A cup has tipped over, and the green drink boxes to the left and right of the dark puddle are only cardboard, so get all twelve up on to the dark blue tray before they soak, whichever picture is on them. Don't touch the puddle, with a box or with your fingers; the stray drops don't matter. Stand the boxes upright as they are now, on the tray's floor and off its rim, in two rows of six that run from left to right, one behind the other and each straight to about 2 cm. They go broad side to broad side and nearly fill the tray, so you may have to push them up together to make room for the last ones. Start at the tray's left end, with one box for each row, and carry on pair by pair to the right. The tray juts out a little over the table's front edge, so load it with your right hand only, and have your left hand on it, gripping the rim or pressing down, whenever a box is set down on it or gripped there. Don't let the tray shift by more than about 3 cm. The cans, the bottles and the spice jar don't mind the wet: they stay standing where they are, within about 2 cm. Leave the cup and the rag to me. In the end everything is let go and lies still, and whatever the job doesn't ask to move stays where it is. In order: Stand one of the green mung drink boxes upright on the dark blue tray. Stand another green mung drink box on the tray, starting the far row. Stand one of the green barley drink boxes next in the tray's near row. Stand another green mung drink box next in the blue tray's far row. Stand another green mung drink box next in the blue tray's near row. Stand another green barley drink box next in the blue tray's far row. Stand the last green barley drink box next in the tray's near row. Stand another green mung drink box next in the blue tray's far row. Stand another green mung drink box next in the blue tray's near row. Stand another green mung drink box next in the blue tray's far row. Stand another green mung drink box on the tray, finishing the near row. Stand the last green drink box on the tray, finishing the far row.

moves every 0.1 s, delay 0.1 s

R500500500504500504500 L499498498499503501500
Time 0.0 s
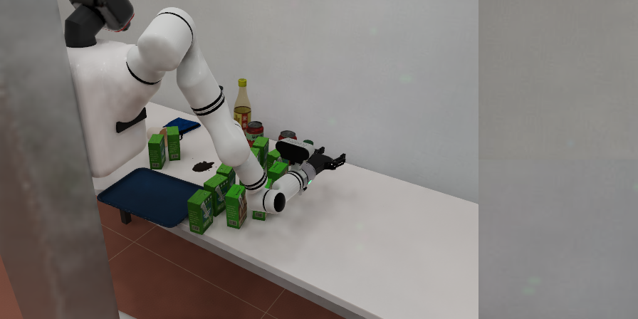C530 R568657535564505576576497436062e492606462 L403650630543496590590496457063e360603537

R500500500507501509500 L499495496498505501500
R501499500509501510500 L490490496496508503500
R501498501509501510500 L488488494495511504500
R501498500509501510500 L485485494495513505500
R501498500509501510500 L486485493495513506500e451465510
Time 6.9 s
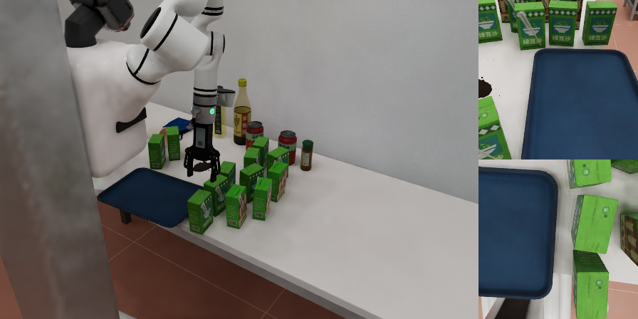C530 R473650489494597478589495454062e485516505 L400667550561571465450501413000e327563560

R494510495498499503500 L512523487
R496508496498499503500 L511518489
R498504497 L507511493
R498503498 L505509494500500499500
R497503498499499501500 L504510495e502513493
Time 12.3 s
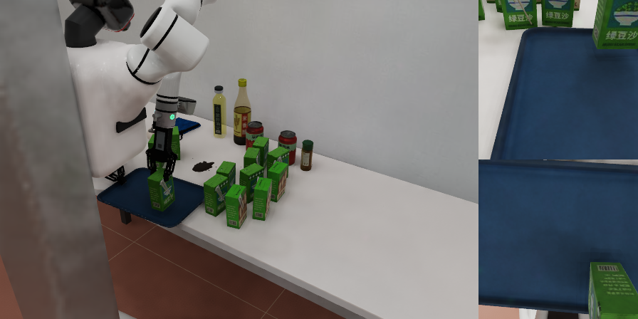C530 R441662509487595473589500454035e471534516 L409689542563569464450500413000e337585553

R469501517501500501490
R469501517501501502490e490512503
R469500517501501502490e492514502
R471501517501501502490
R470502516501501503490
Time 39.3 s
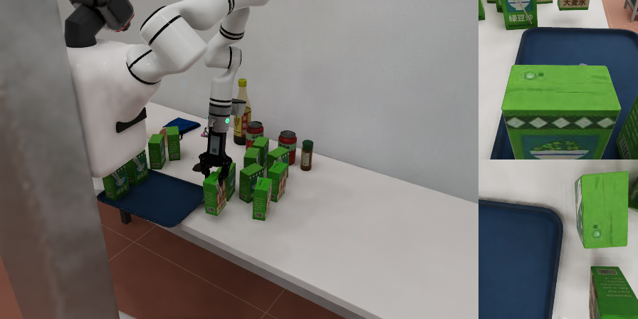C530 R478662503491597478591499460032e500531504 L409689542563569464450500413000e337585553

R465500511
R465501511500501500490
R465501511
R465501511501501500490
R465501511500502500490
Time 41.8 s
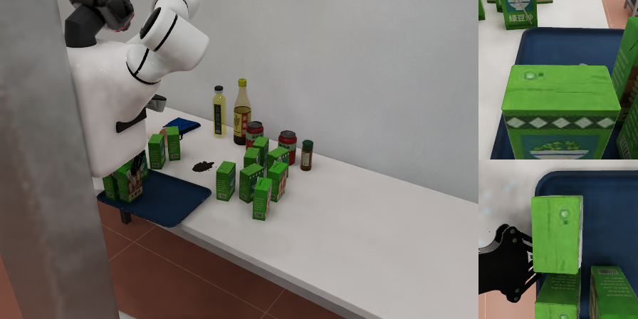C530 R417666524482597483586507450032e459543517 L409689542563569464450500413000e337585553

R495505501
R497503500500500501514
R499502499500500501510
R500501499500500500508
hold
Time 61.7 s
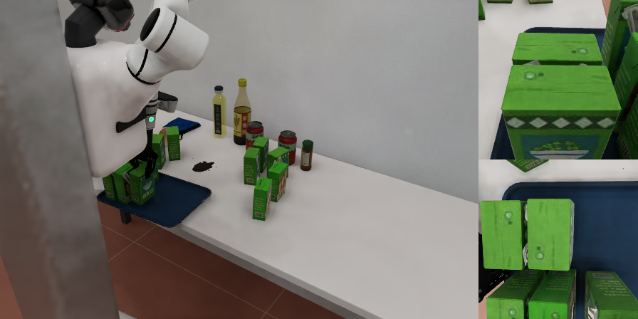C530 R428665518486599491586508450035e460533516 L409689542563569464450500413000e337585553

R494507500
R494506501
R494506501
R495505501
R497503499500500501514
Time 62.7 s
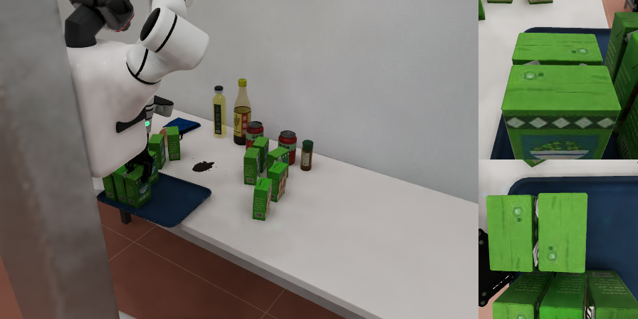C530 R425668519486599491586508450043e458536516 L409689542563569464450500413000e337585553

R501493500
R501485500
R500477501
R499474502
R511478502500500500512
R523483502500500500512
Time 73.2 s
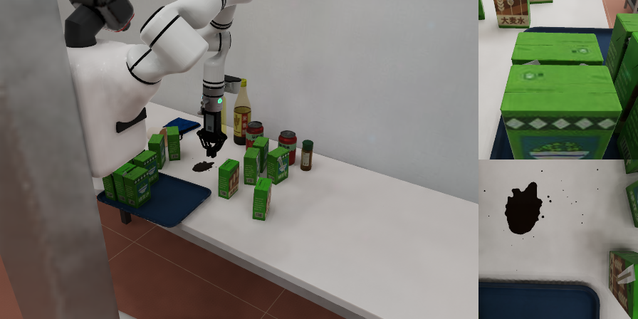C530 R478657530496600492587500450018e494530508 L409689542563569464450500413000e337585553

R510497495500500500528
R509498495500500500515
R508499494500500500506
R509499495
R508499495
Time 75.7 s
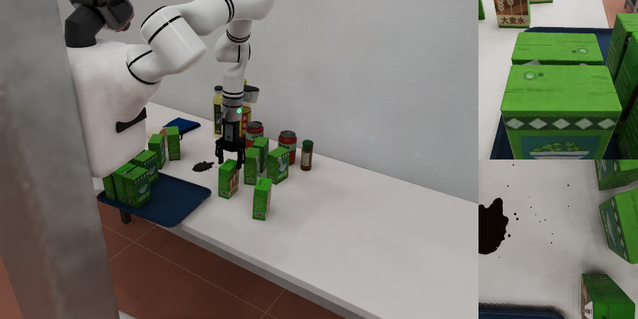C530 R491666531496600493587500450055e501539506 L409689542563569464450500413000e337585553

R497510501500499500460
R497504501500499500460
R498500501500500500460
R499499501500500500466
R499499500500500500468
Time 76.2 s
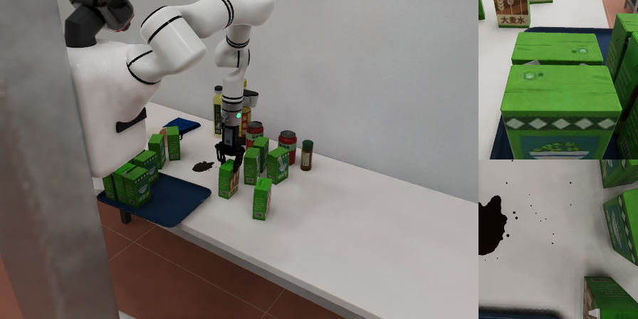C530 R491669531496600492587500451033e500542507 L409689542563569464450500413000e337585553

R499499501500500500468
R499495501500500500468
R499491501
R499484501
R499478501
R500484502
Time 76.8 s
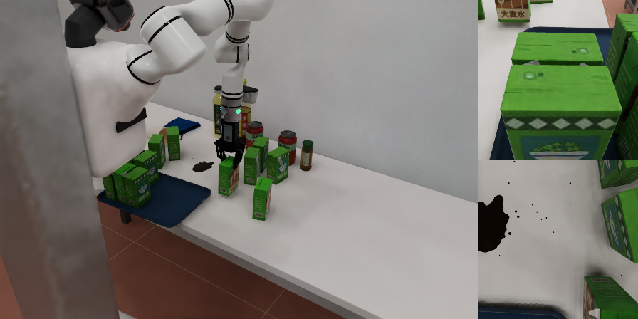C530 R490665531496600492587499451032e500539506 L409689542563569464450500413000e337585553

R500493502
hold
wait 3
R487500502
R475500503 L500501500
R465501503
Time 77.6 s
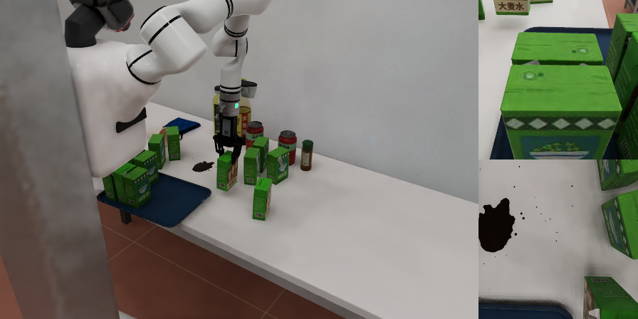C530 R488662532496600492587499450032e499536506 L409689542563569464450500413000e337585553

R464501503
R463501503
R464501504
R463501503500499500490
R462501503
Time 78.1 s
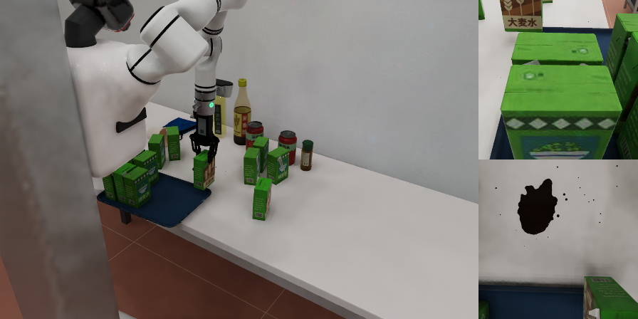C530 R470662534496600492586499450032e488534512 L409689542563569464450500413000e337586553

R461501504501499502490
R462501504501499503490
R464501504502500503490
R463501504502500503490
R477500502
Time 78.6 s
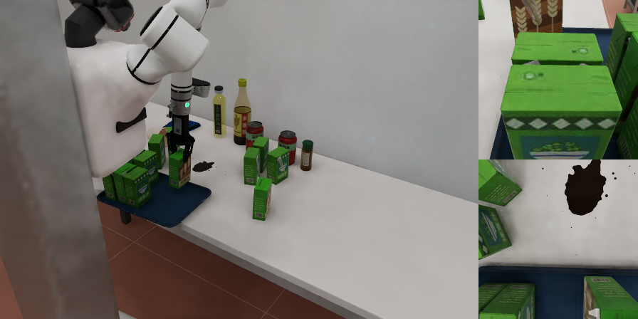C530 R452662536493600494586503449032e477535515 L409689542563569464450500413000e337586553

R480501502501499502490
R480502504502500502490
R476502504
R486502502
R491505503
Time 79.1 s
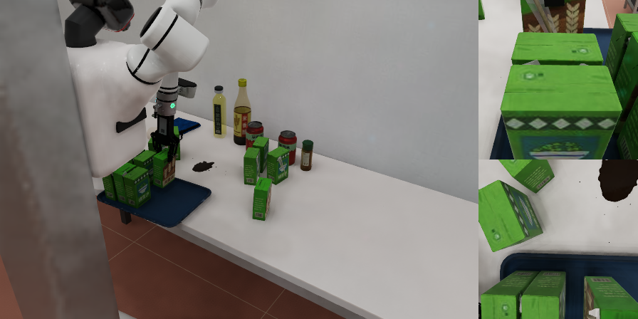C530 R442662537489599496586507450032e471536516 L409689542563569464450500413000e337586553

R493508504
R492509503
R493508501
R494507501
R495507502
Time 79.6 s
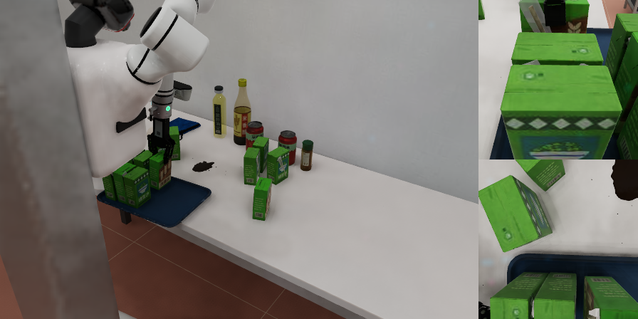C530 R438665539490599496586507450032e468539517 L409689542563569464450500413000e337586553

R495507501
R495506500
R497503499500500501514
R500501499500500501510
R501501499500500501508
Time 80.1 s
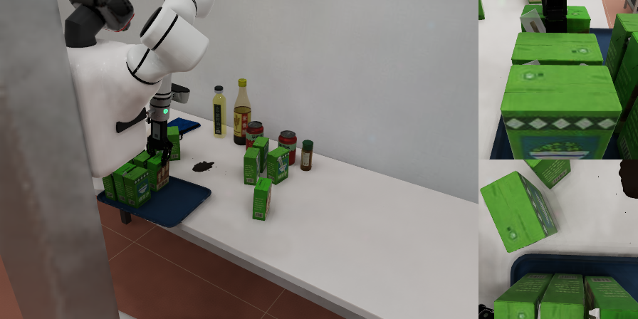C530 R437667539489599496586507450037e467541517 L409689542563569464450500413000e337586553

hold
hold
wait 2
R500493500
R500484500
R500477501
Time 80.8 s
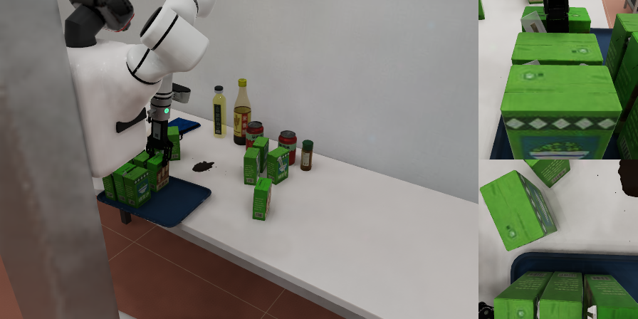C530 R437666539488599496586508450041e469540517 L409689542563569464450500413000e337586553

R500475502
R512480496500499499515
R523485490500498499515
R531492486499498499510
R532497487499498500500
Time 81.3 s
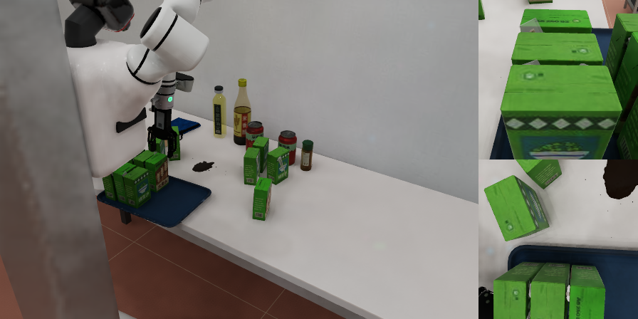C530 R442657535489599495588507452055e473531515 L409689542563569464450500413000e338586553

R533499485
R533499484499499499500
R533499485499498499500
R532499486499497500500
R533499484
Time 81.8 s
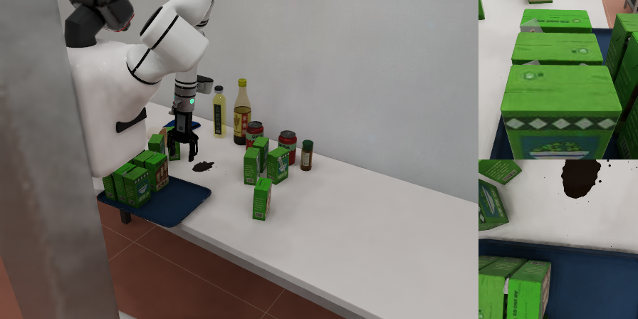C530 R458656527490599492590505457055e484528511 L409689542563569464450500413000e338586553

R533500484499499499500
R533500484499498499500
R532499485499498500500
R534499483499498499500
R534500483
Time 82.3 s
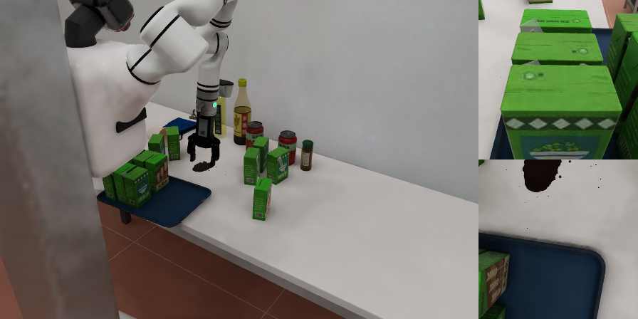C530 R474656519491599490592504462055e496526505 L409689542563569464450500413000e338586553

R533500483499498499500
R533499484
R533499482499499499500
R533500481498498499500
R533500482
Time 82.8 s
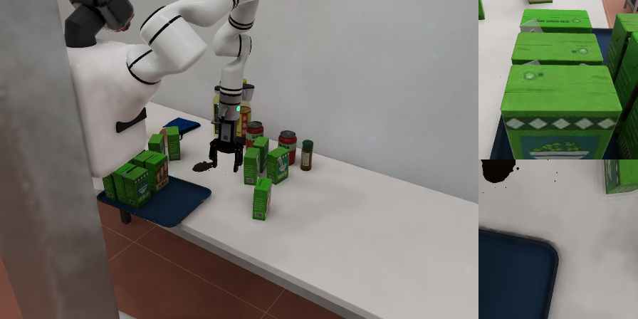C530 R489656511493599488594502466055e506526497 L409689542563569464450500413000e338586553

R534500483499499499500
R532499485499499499500
R527499486499499499500
R521500489
R512500494
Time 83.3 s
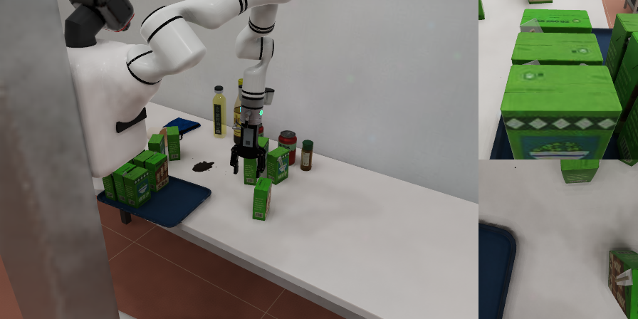C530 R504656503495599486595501470055e514526489 L409689542563569464450500413000e338586553

R511500496499500500500
R511500496
R511500495500500500500
R508500495
R507500496500500499500
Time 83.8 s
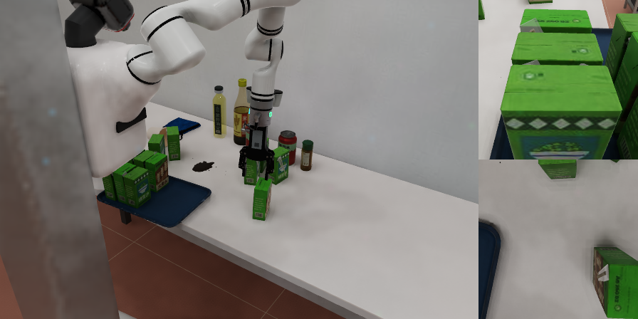C530 R509656500495599486596501471055e516527485 L409689542563569464450500413000e338586553

R507500497
R508500497
R508500496499499500500
R505499497
hold
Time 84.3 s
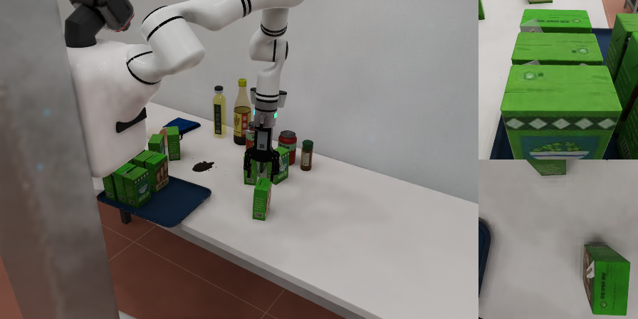C530 R512656498496599485596500472055e517527484 L409689542563569464450500413000e338586553

hold
hold
R503508509
R505516517
R503526516
R501528509
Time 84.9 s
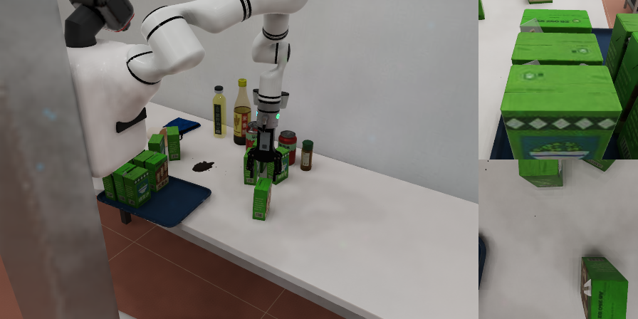C530 R514659503496599486596500472055e517531486 L409689542563569464450500413000e338586553

R499520504
R498515501
R498514500
R499510500500500500460
R499504500500500500460
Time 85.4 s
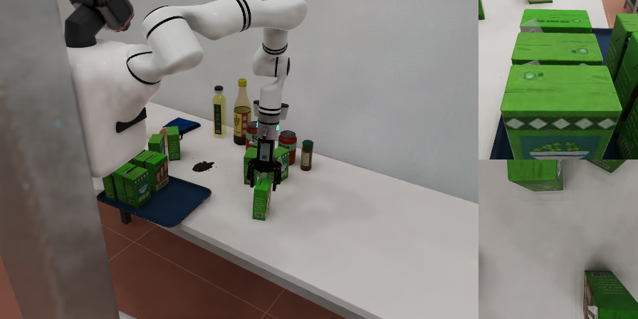C530 R514668505496599485596500472050e517540490 L409689542563569464450500413000e338586553

R501501500500500500460
R501500500500500500468
R501500500500500500469
R500500500500500500469
R500496500500500500469
R500492500
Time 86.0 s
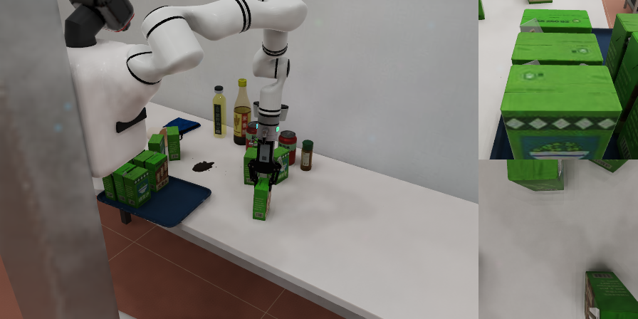C530 R514668505495599485596500472032e517540490 L409689542563569464450500413000e338586553

R500483500
R501477501
R501484502
R501493503
R499498501
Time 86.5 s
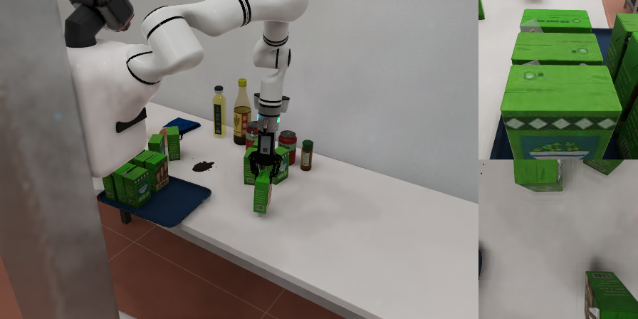C530 R514662505496599485596500472032e517535488 L409689542563569464450500413000e338586553

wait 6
R488500501
R476500502
R467501503500500500490
R466501503
R465501503501500500490
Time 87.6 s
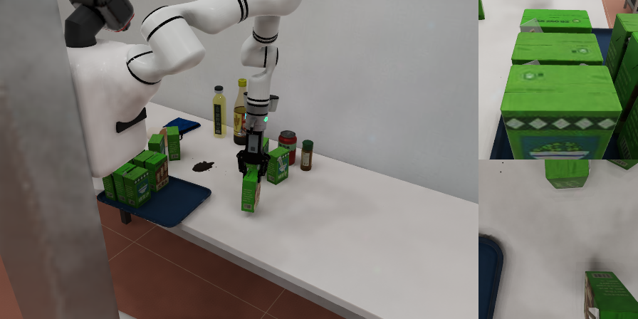C530 R504661506495599485595500469033e513532492 L409689542563569464450500413000e338586553

R465501503501501500490
R465500503500502500490
R465500504500502500490
R465501503500502500490
R465501502500502500490
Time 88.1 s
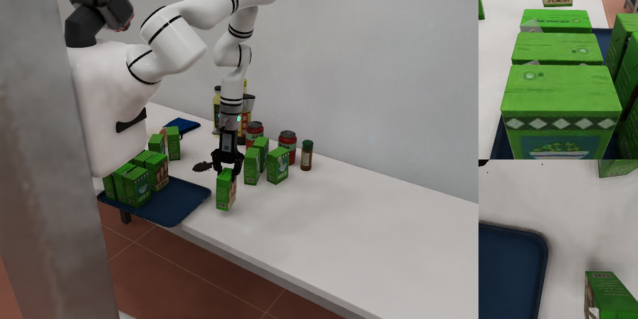C530 R487661507494599486593500463033e503530501 L409689542563569464450500413000e338586553

R465501502500502500490
R465501502500503500490
R465501501500503500490
R465501501500503501490
R465501502501502501490
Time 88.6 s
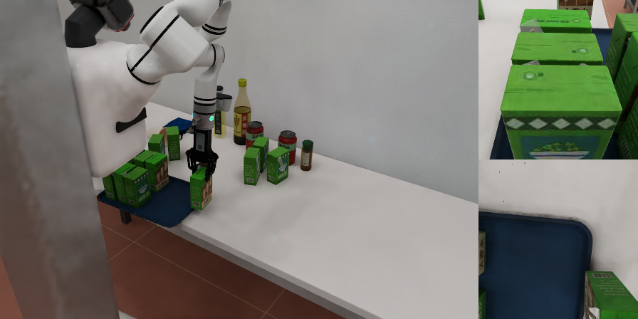C530 R470661508493599486590500456033e490528509 L409689542563569464450500413000e338586553

R464501502501502502490
R464501502501502502490
R465501502501503502490
R464501502501501503490
R464501501501501503490
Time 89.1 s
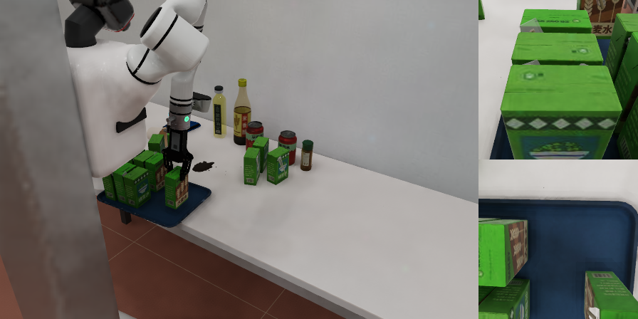C530 R452661510489599488587504451033e477528513 L409689542563569464450500413000e338586553

R479501501
R482502502
R481503503501500501490
R477503503
R488502501
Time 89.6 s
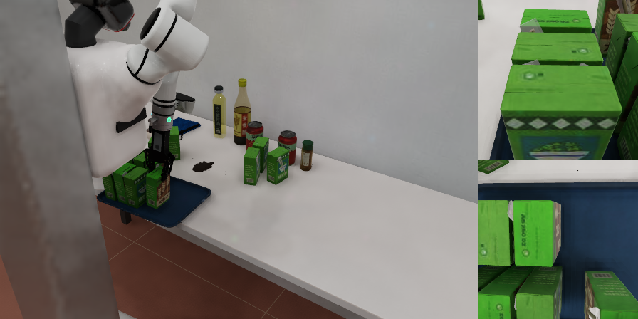C530 R440662511486598490586507450033e468529514 L409689542563569464450500413000e338586553

R492505503
R494508504
R493509504
R494508501
R495507501
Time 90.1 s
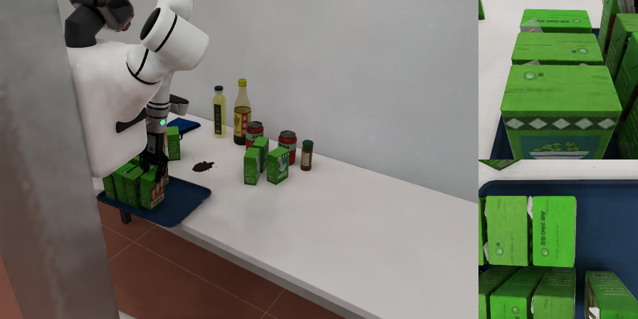C530 R436665513486599490586507450033e465531515 L409689542563569464450500413000e338586553

R494507501
R495507501
R496505500
R498503500500500500514
R500501499500500500509
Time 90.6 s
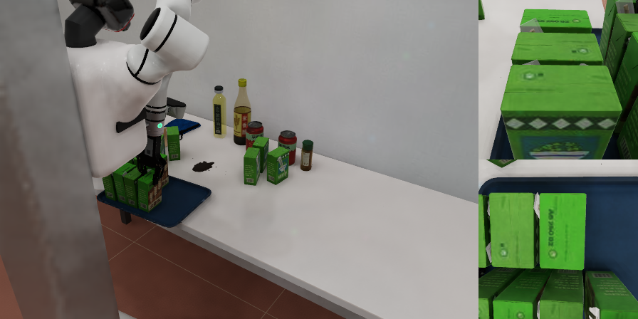C530 R434667513486599490586507450033e463534516 L409689542563569464450500413000e338586553

R500501500500500501507
hold
hold
hold
hold
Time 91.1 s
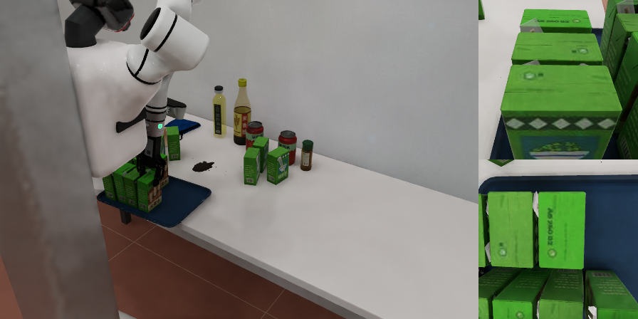C530 R434667513485598490586508450042e464534516 L409689542563569464450500413000e338586553

R500492500
R500484500
R500477500
R501475501
R513480506501500498514
R524486511502498498514
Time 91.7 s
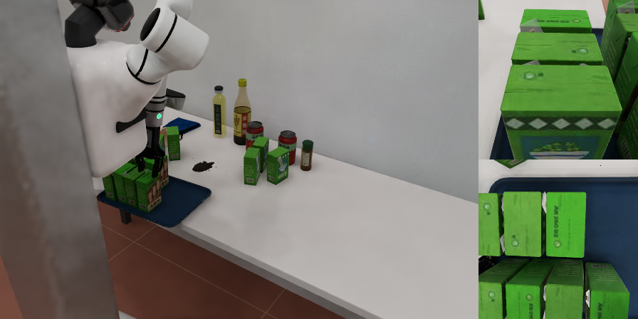C530 R434659513485598490587508450044e466527514 L409689542563569464450500413000e338586553

R532493513502497498510
R533497512502498498500
R534499513502498497500
R533499513502498497500
R534499513502498498500
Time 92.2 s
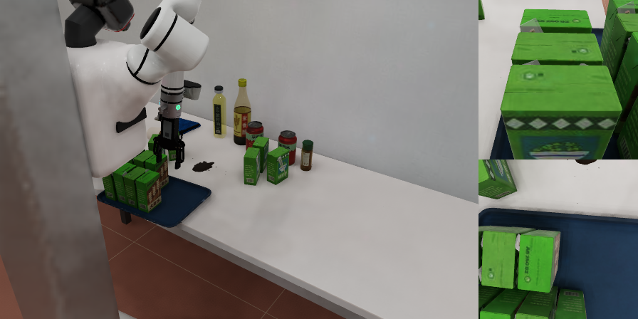C530 R449656519490599493590506456055e476524512 L409689542563569464450500413000e338586553

R534500513502498498500
R535500513502498498500
R534499512502498498500
R534499512502498498500
R534500513503498498500
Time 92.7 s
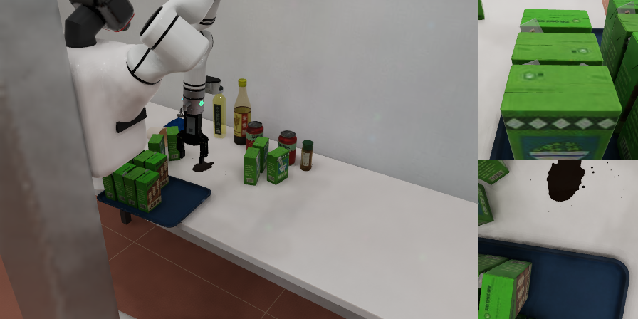C530 R466656526494600496592505462055e487525509 L409689542563569464450500413000e338586553

R534500512503498498500
R535500512502498497500
R535500512502498498500
R534499512502497498500
R534499511502498498500
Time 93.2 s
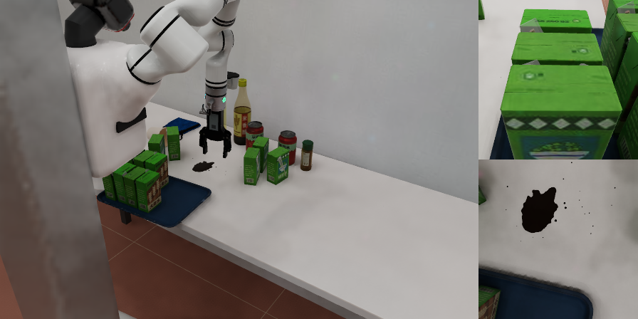C530 R482656532498600501595503468055e496527505 L409689542563569464450500413000e338586553

R533500512502498498500
R531500511502498499500
R527500508502499499500
R522500506502500499500
R512500503
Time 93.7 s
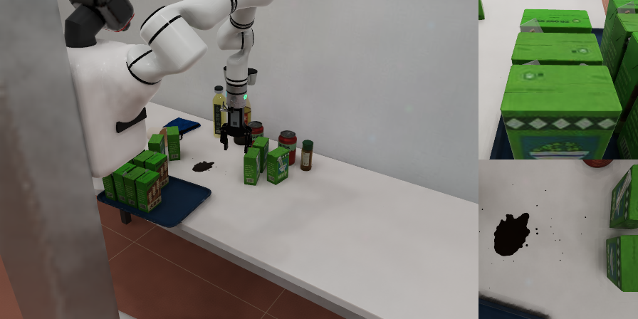C530 R497656538500600505596501473055e504530501 L409689542563569464450500413000e338586553

R510500503500500499500
R510500503500499499500
R510500503
R508500501500499500500
R508500502
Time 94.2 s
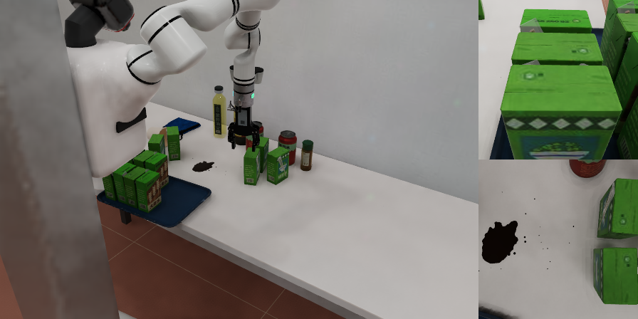C530 R502656540502600506597500475055e506532500 L409689542563569464450500413000e338586553

R507500502
R507500502501500500500
R506500501
R504500501
hold
